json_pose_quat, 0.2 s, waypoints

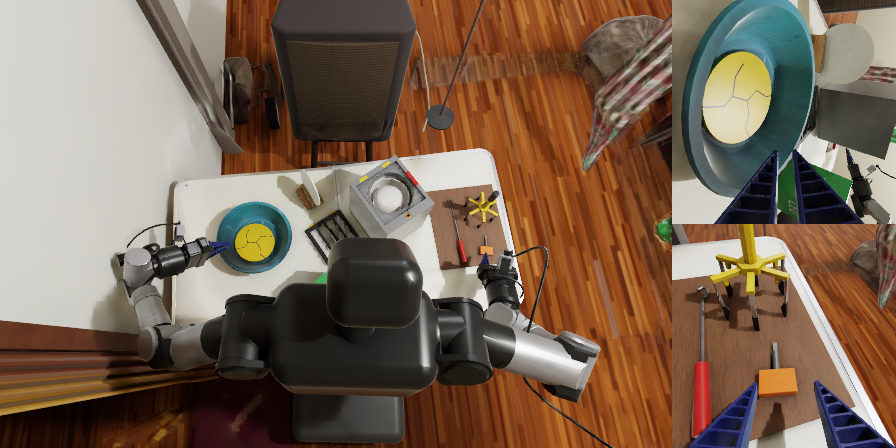R 283 -488 84, 85 -14 -50, -12 -99 7, 49. L 286 399 149, 47 -68 -56, 33 -46 83, 15. Camera -45 28 1403, 31 1 -95, 2 -100 -1
{"right": {"position": [0.283, -0.488, 0.084], "rotation": [0.060, 0.866, -0.037, 0.495], "gripper": 0.049}, "left": {"position": [0.286, 0.399, 0.149], "rotation": [0.445, 0.843, 0.267, 0.140], "gripper": 0.015}}

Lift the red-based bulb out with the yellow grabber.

{"right": {"position": [0.295, -0.477, 0.099], "rotation": [0.066, 0.880, -0.044, 0.469]}, "left": {"position": [0.285, 0.399, 0.147], "rotation": [0.446, 0.843, 0.268, 0.135], "gripper": 0.014}}
